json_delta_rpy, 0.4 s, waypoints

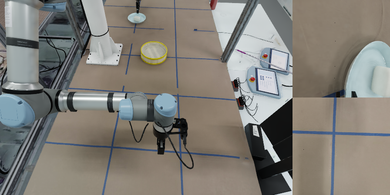R 464 -832 209, 0 -4 -100, 2 -100 4, 87. L 210 639 29, 0 -60 -80, -1 -80 60, 20. Camera 420 -1127 996, -4 57 -82, 100 7 0

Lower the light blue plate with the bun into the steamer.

{"left": {"position": {"x": -0.1, "y": -6.2, "z": -7.7}, "grip": 0.14}}
